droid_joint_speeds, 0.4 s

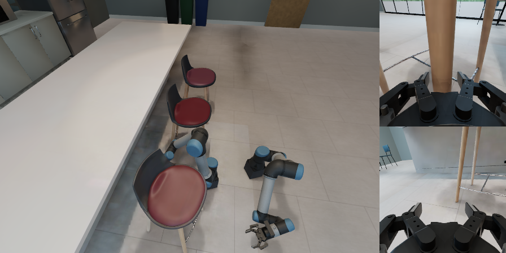R joints -30 -42 88 -197 -146 33, -619 194 342, 0 96 -28, 99 -4 -13, 85. L joints -126 -76 125 -84 -40 -154, -94 672 272, -93 2 -37, 1 100 4, 55. Camera -834 661 1746, 68 -17 -71, -25 -97 0

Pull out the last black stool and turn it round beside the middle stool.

[-0.14, 0.05, -0.08, 0.00, 0.09, -0.08, 0.00, -0.15, 0.00, -0.16, 0.26, -0.14, -0.12, 0.00]
